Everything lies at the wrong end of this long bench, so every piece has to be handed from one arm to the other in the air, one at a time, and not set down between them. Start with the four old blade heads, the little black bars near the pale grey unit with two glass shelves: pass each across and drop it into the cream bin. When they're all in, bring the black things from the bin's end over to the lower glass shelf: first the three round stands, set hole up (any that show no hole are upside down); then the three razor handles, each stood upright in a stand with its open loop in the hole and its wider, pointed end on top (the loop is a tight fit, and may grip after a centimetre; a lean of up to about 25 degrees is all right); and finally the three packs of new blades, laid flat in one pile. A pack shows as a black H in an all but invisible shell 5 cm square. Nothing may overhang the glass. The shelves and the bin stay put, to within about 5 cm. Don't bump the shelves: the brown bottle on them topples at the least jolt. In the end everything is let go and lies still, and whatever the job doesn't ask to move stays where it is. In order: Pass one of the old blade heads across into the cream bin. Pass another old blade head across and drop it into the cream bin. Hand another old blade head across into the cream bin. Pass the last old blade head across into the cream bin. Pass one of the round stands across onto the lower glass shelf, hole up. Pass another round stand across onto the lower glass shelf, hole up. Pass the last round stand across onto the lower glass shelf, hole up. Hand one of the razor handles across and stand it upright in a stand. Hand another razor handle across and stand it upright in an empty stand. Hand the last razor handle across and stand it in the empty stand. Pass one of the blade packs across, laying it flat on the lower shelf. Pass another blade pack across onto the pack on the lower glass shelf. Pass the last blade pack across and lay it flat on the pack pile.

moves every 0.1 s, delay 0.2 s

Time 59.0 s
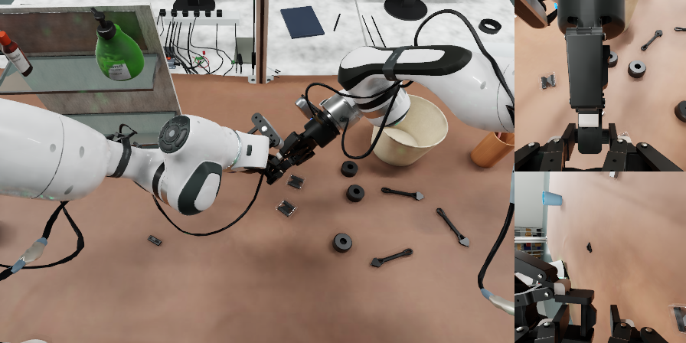C558 R514678362425551457544586525048e616579304 L517678365555577532550500414040e407569286

R502499500
hold
hold
hold
hold
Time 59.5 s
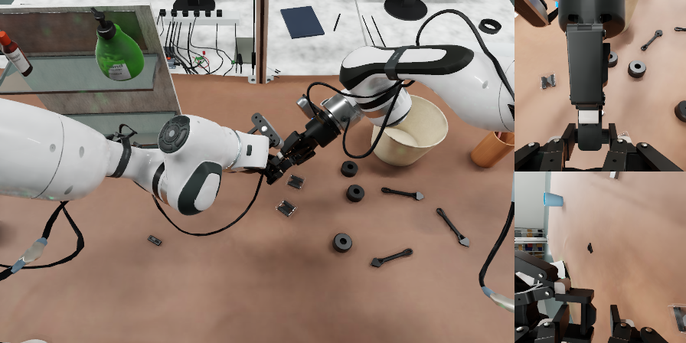C558 R514678363425550457543587525048e616579305 L517678365555577532550500414040e407569286

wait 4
R500500500500500500460
R500500500500500500460
R500500500500500500460
R500500500500500500470
R500500500500500500484
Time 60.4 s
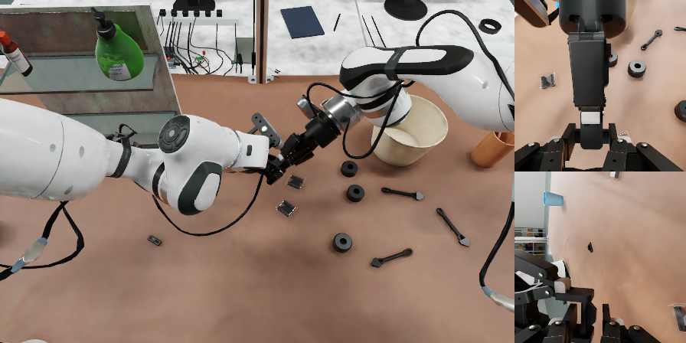C558 R514678362425550457543587525024e616579305 L517678365555577532550500414040e407569286

R500500500500500500485
R500500500500500500485 L500500500500500500540
L500499500500500500540
L500499500500500500540
L500499500500500500532
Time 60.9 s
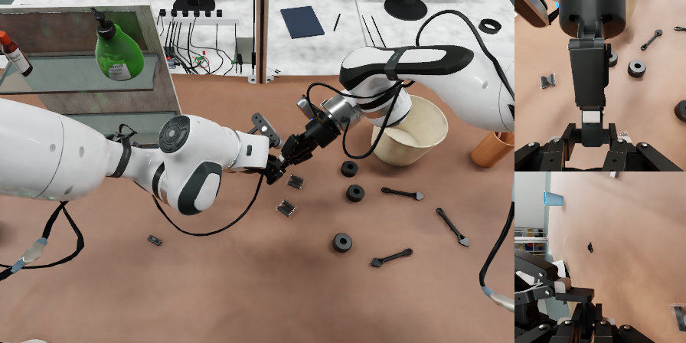C558 R514678362425550457543587525016e616579305 L517678365555577532550500414040e407569286

L495494497500500500521
L490489494500499500508
R505497503 L480485489499499501500
R510494506 L471482485498498502500
R521490512501500499490 L463487482497497503500
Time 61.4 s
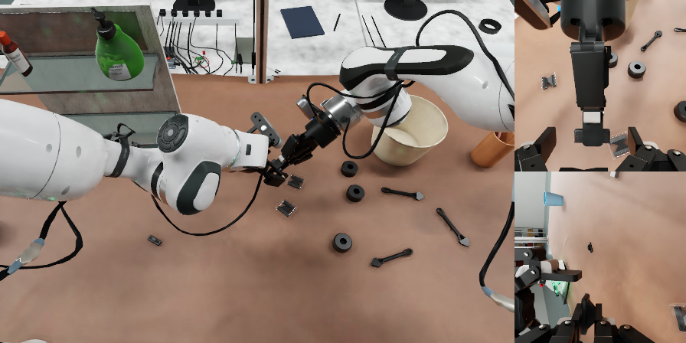C558 R514678362425550457543587525016e617579305 L516677364555577532550500414080e406568285

R530486516503500497490 L458493480495496504500
R539486519505500495490 L457503480494494505500
R545487518507499493490 L458510480494493505500
R550491516508498490490 L459515482494493506500
R552494513509498489490 L462517482494493506500
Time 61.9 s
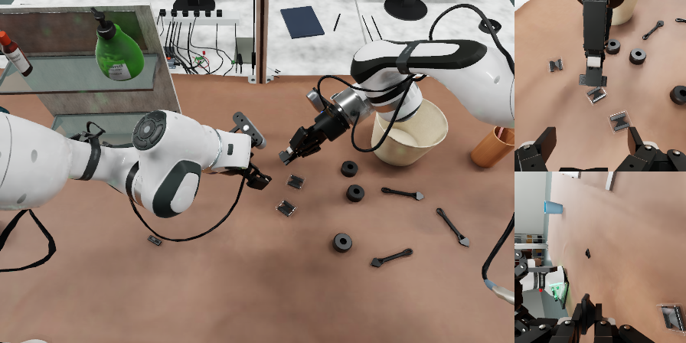C558 R521676369423551461544586525016e619578304 L504674359550581531554499416080e400561278

R553496511509498488490 L464517482494494506500
R553498511510499487490 L465516482494494506500
R553499512510500487490 L465516482494494506500
R553499514511500487490 L464516483495494506500
R553499514511500487490 L464515483495494506500
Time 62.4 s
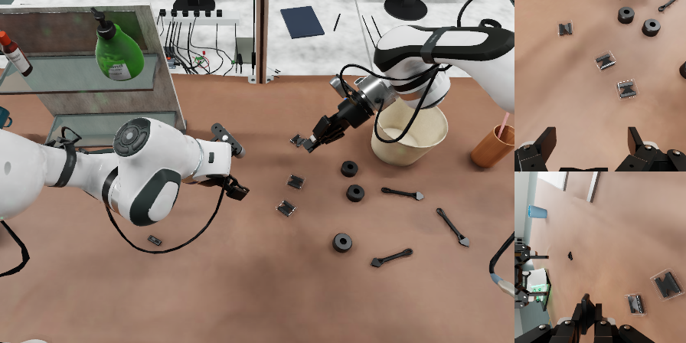C558 R535674376427560467551580532016e623574301 L491680354542586528560496420080e397558273

R553499515511500487490 L465515483495494506500
R553499515511500487490 L465515483495494506500
R552498515510500487490 L465515483495495506500
R552498515510501487490 L465515483495495506500
R552497516510501487490 L465514483495495506500
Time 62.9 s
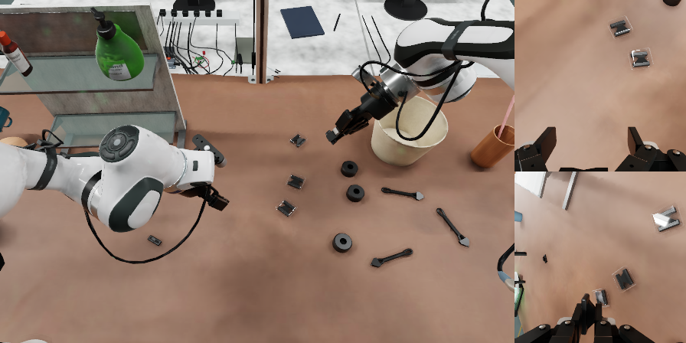C558 R553674385434572479561568540016e625569296 L476688348532592523568494427080e393556270

R553497516511501487490 L466514483495494506500
R553497516511501487490 L466514484495494506500
R552497516510500487490 L466514484495494507500
R552498516510500487490 L465514485495495507500
R552499516510500488490 L465514485496495506500
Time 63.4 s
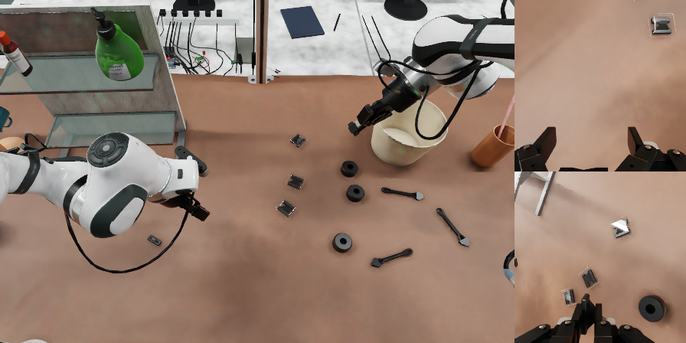C558 R570675393442581490570555545016e628566293 L462695342524596517574494433080e390555268

R552500517510501488490 L465513486496495506500
R552501516510501487490 L464514486496495506500
R551502516510501487490 L464513486495494506500
R550502516509501487490 L463514488496494506500
R549503516509500487490 L463514488496494507500
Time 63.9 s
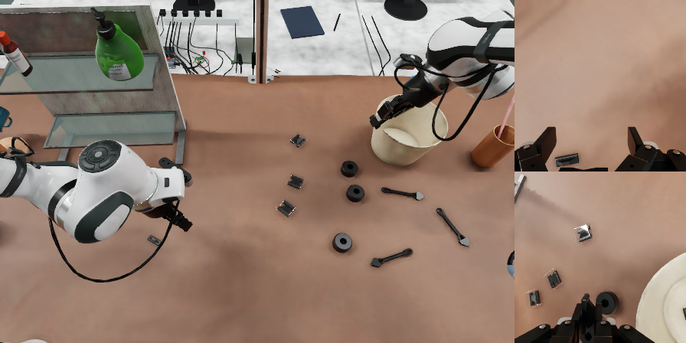C558 R586676401452588502577541549016e629565292 L449701336515598510579494439080e388554267

R550504516509500487490 L465517489496495507500
R549505517509500487490 L467519490496495506500
R537503511506500490490 L477514495498497504500
R533503510506500490490 L481519497498497504500
R530503510505500491490 L485522499498497505500
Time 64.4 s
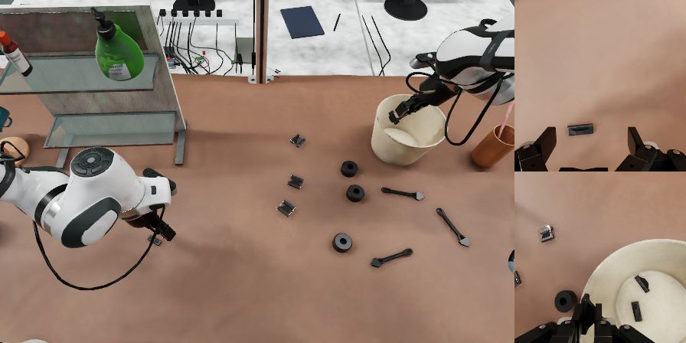C558 R602680408462592514582526550016e631565291 L436708330507600504584496446080e387554268

R528503511505499491490 L487524500498497505500
R524503509504499492490 L490526502499498504500
R520502508503499493490 L493526504499499503500
R517502506502499494490 L497524507500499503500
R515501506502499494490 L499521509
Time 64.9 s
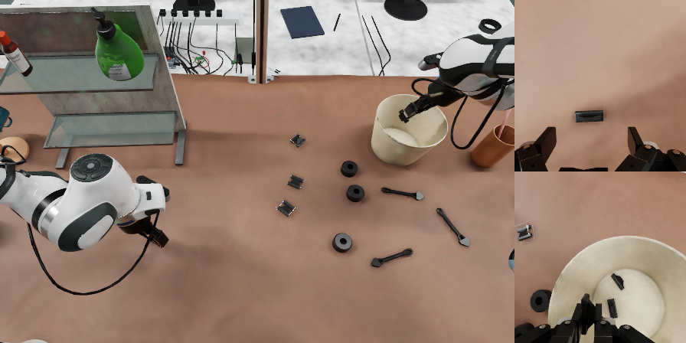C558 R610681410468593520584518550016e631565292 L431712327503600500586498450080e388555270

R514500505502499494490 L501519511
R512499504501498495533 L503518512
R510499503501498495533 L504517512502500501500
R509498503500498495533 L504518512
R509498503500499495522 L505515512
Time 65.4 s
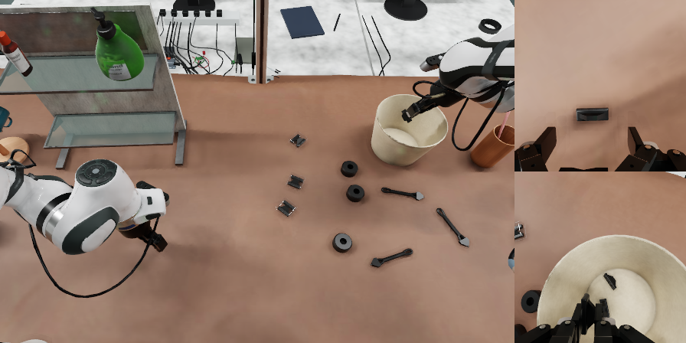C558 R613682412470593522585515550021e631565292 L428718326500600498587499451080e391557274

R508498503500499496510 L505513512
R508498503500499496500 L505510511
R508498503500499496500 L505508511
R508498503500499496500 L505507511
R508498503500499496500 L505507511
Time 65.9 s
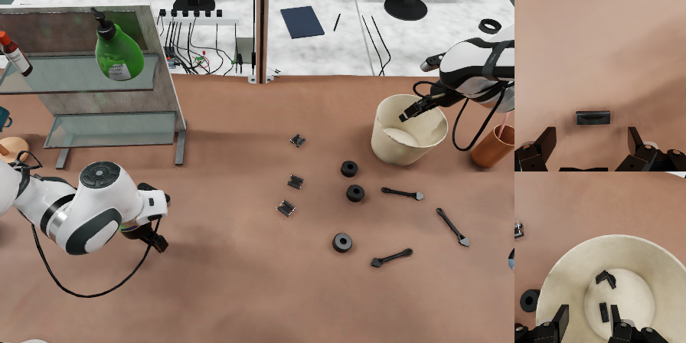C558 R613682412471593522585515551049e631565292 L428720326500600498588499452080e393558276

R508498503500499496500 L505507511
R506498503500499497500 L504507509
R502497503 L503507507
R499497502 L501505504
R498497502 L501502501
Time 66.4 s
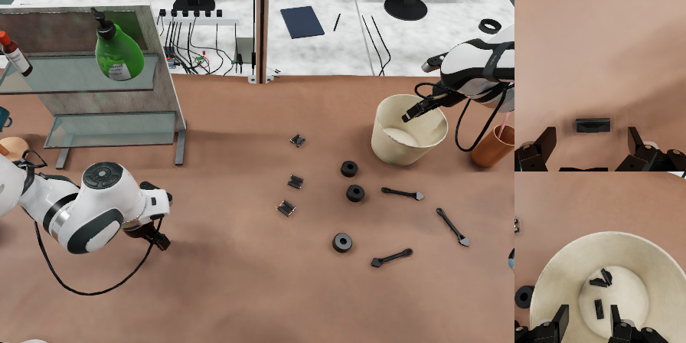C558 R615682412473594522585513552049e632565292 L429721328500600500587500451080e394559278

R498497502
R498497502 L501497499
R498497502 L501497499
R498497502 L501497499
R498498501 L500497498
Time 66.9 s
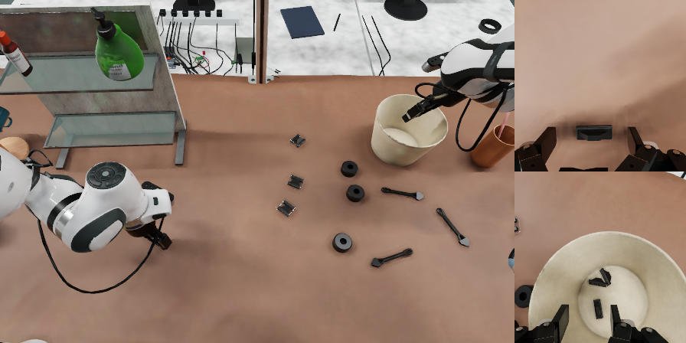C558 R615682412473594522584512552049e632565292 L429723329499600500587500451080e395560280

R498499500 L500497498
L500497498
L500497498
L500497498
L500497498
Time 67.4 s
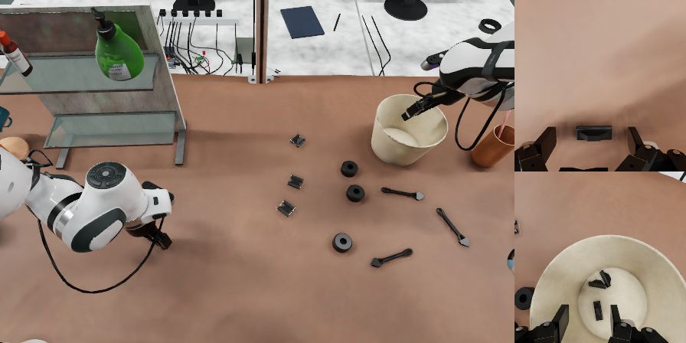C558 R615682413474594522585512552049e631565292 L430723329500600500587500451080e395560280

L500497498
L500497498
L501497498
L501497498
R495499498499500501500 L501496498500499500467
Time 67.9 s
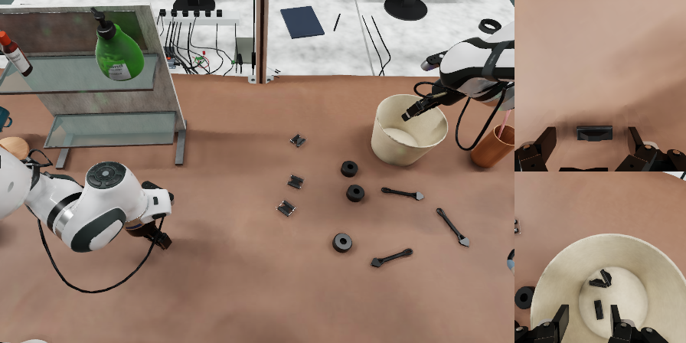C558 R615682412473594521585512552049e631565292 L429723329500600500587500451080e395560280

R491497496498500502500 L501495498500498500467
R481494491496499504500 L501495498500498500469
R473490488494499506500 L501495498500499500484
R466487485493499508500 L500497497499499500460
R461484483493499509500 L500498496499500500460
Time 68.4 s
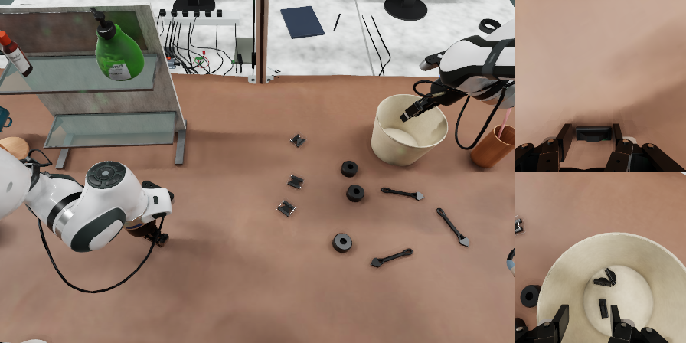C558 R613681411472594518584515552049e631565292 L430722329500600500588500452048e395560279

R459482482493499510500 L500498496499500500460
R457481481493499511500 L499499495499500501462
R456481481493499512500 L500490496500501500462
R455481481493499513500 L501480497500501499462
R457483482493500512500 L509468500502503497490
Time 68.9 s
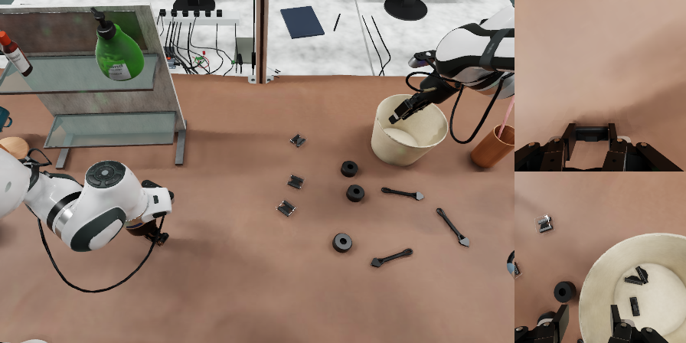C558 R602678405466594508582525552049e630565291 L430722330500600501588500453039e395560279

R459484484493500512500 L516458502503505495490
R465486487495500511500 L518457502503506495490
R466486488495500511500 L522458503503507495490
R466487489495500510500 L526462505503508494490
R466488489495501510500 L529467506503508493490
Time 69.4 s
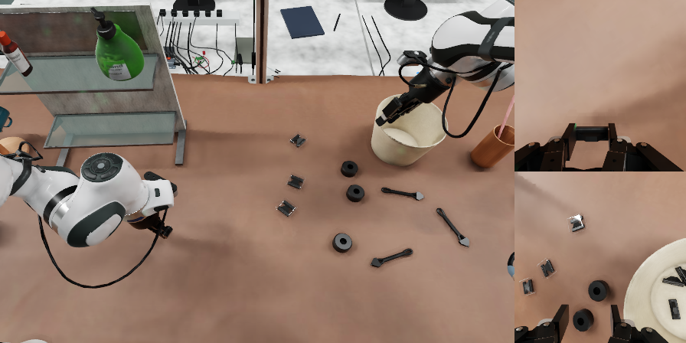C558 R589674398457590497577539550049e629564291 L436713333505600505586499449039e391557274

R465488489495501510500 L533469508504509493490
R464489489495501511500 L536470511504509493490
R464489490495500511500 L537470512504508493490
R464490490495500511500 L538470513505508493490
R463491491494500511500 L539469513505509492490
